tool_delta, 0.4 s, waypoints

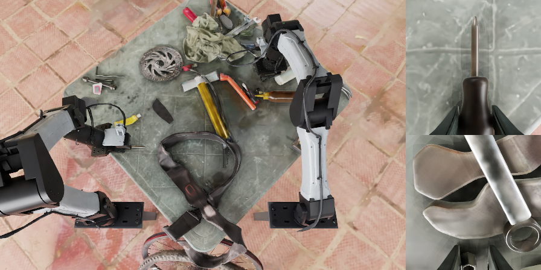R 231 809 509, 1 100 2, 99 -1 17, 23. L -281 802 233, 47 88 -1, 1 -2 -100, 27. Camera 828, 0 95 32, 100 0 0

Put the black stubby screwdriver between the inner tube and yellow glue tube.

R502497499501501499499 L500500500500500500473
